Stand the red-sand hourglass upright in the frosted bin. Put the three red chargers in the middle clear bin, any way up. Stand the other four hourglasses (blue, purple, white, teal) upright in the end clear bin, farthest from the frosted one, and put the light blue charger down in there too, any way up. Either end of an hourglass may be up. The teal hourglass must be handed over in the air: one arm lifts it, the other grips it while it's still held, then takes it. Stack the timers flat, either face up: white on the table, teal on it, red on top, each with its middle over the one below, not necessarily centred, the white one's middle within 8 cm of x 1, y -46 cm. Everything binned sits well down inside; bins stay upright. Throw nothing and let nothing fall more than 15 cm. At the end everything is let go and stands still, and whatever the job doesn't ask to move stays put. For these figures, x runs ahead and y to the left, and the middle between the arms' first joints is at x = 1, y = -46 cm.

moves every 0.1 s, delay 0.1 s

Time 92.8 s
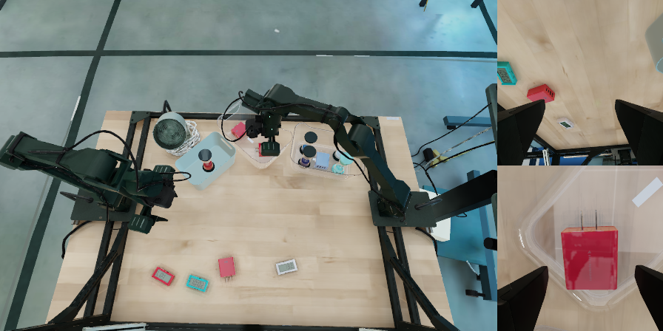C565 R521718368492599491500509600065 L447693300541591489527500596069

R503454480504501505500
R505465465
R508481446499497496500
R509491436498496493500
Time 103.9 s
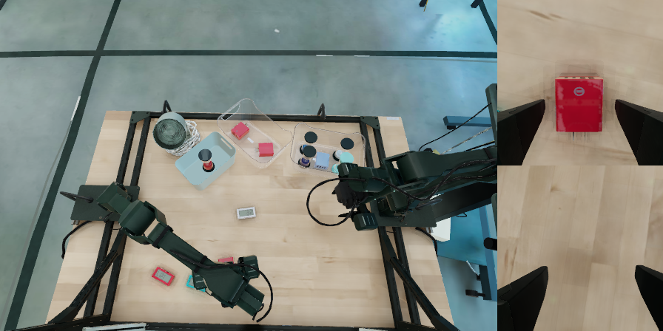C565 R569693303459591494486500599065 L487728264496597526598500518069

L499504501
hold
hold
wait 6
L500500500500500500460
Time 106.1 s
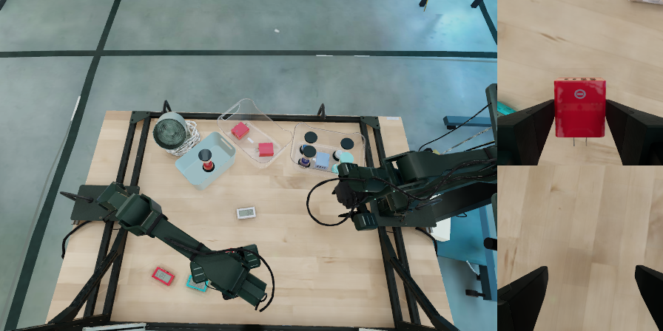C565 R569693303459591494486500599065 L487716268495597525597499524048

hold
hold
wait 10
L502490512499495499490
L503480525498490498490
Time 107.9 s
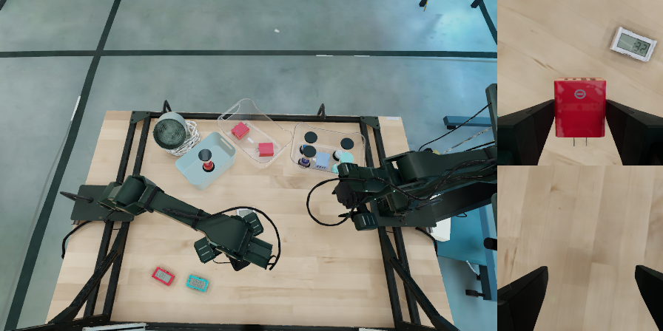C565 R569693303459591494486500599065 L490707287495598520586495550048

L510490568497469493490
L509491568497469492490
L511491569497468491490
L510492569497469492490
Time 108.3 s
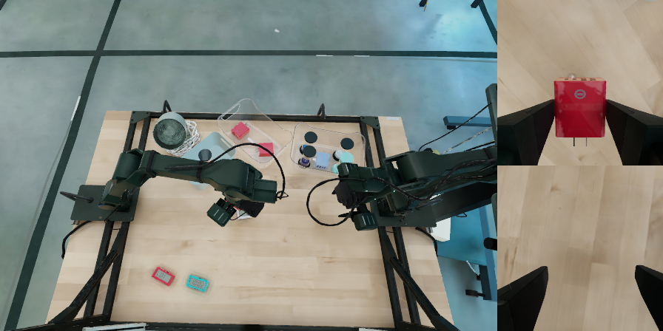C565 R569693303459591494486500599065 L494702314498599514556489582048

L511492569498470492490
L511491570498470492490
L511495569498472491490
L511498570499473490490
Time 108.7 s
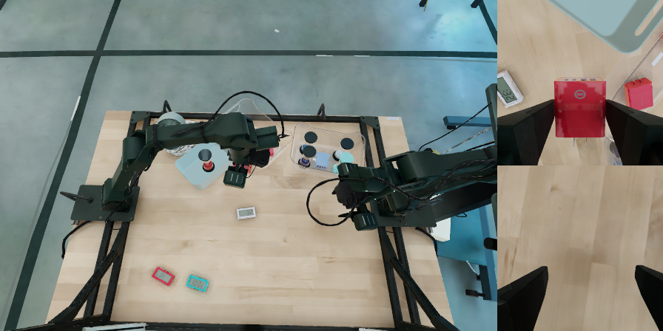C565 R569693303459591494486500599065 L498699342504599512516488598048

L511506568500476489490
L511513566501478490490
L509527551500483493490
L507536536499487496490
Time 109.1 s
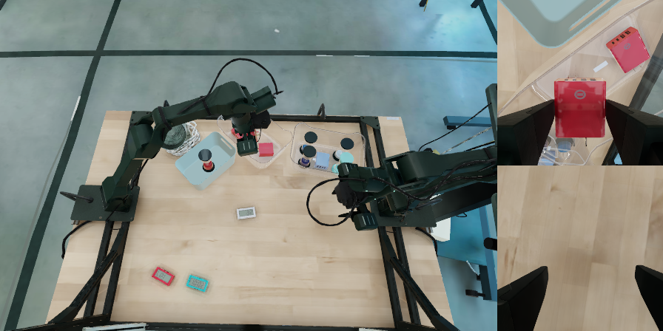C565 R569693303459591494486500599065 L503703368514598515482488598048

L504540516498494500490
L502538506498498503490
L500530500498500503490
L501521500
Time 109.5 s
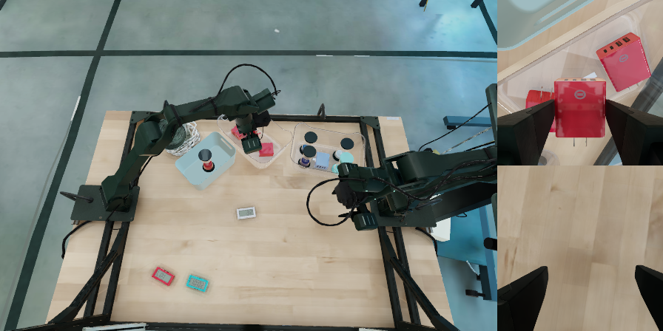C565 R569693303459591494486500599065 L504718375512598514473490596048

L500514501
L500511500
L500507499
hold
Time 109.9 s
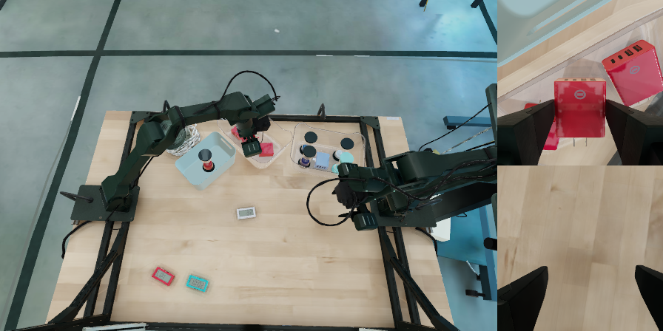C565 R569693303459591494486500599065 L504723375512598513473490596048

hold
hold
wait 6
L500500499500500501519
L501500500500500501519
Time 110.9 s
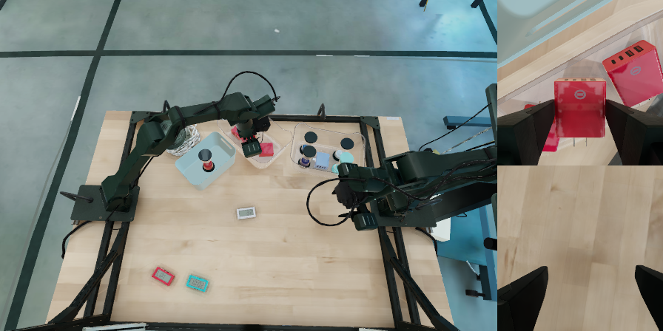C565 R569693303459591494486500599065 L504724375511598513473490596048

L501498501500500500517
hold
hold
hold
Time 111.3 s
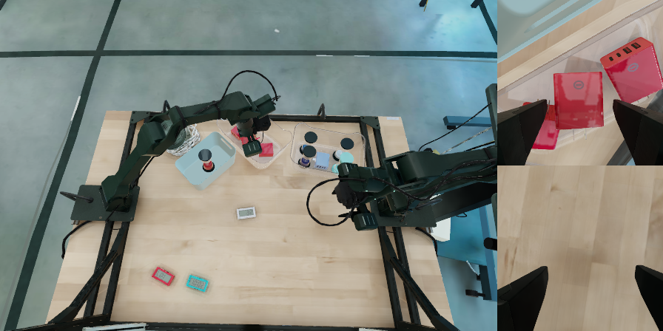C565 R569693303459591494486500599065 L504723375511599513473490596065

L499502500
L500489499
L500475498
L496458489
L493450480499499500500
L488459459499501499500
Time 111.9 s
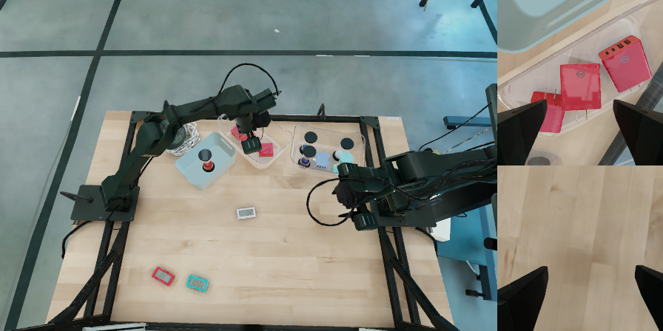C565 R569693303459591494486500599065 L503713372510599512474491596065

L482472443498503499500
L478490433498504500500
L478498430498505500500
L477506430498505500500
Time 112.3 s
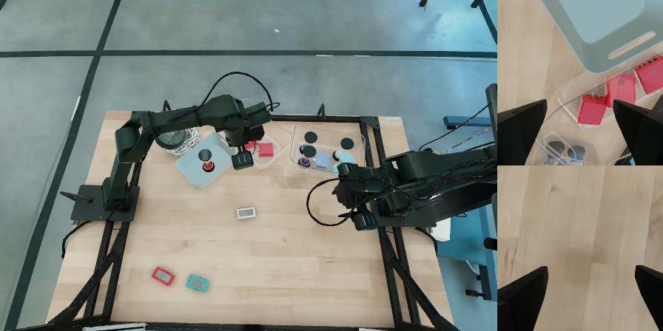C565 R569693303459591494486500599065 L496703350511599510477493597065

L478510430497506500500
L478514430497507500500
L477516431498508501500
L478516430498509500500
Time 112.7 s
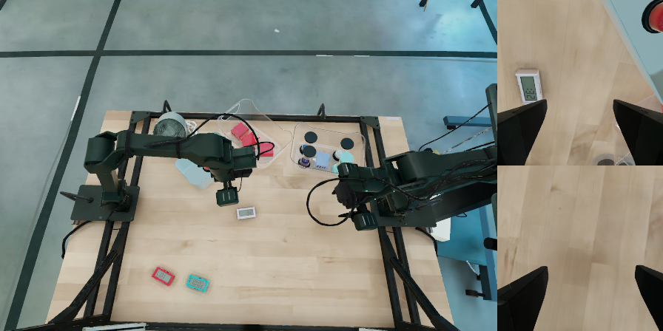C565 R569693303459591494486500599065 L487707322511599506487496599065

L478516430498510500500
L478515430498512501500
L478516431499512501500
L479515434499512501500
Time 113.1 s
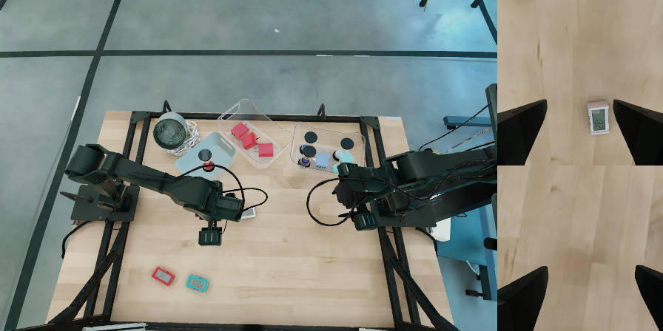C565 R569693303459591494486500599065 L477714294510599502502497600065

L481514438499511501500
L486509457499508501500
L491506471499506500500
L497502486
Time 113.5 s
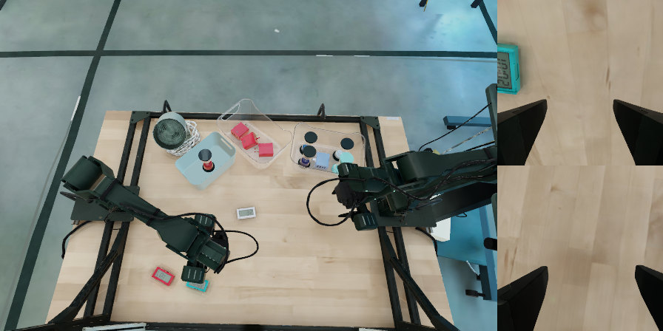C565 R569693303459591494486500599065 L470719273509600500515499599065

L500500494
hold
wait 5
L496503485500503500500
L490507471500506501500
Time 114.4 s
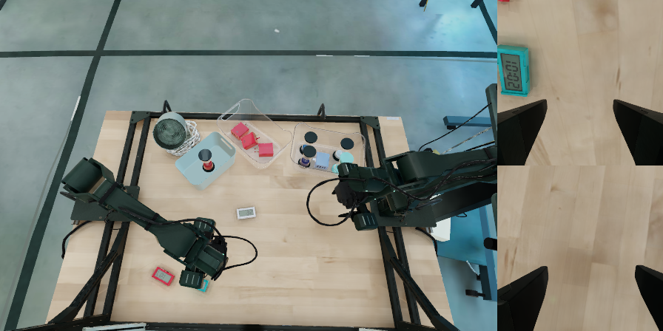C565 R569693303459591494486500599065 L470719270509600499517499598065

L486512457499509501500
L484516452499510501500
L489521464500507500500
L494524480500503500500
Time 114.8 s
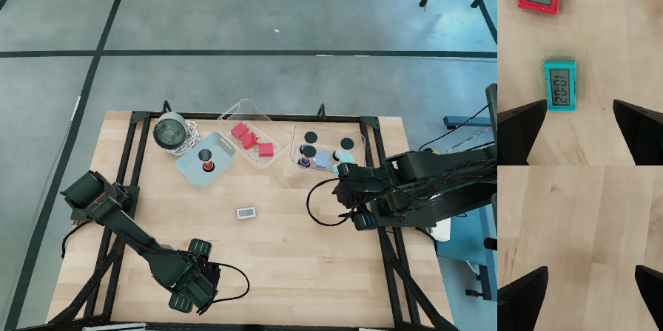C565 R569693303459591494486500599065 L464724254508600498529500596065

L498521495
L498517499
L500508500
L499503500
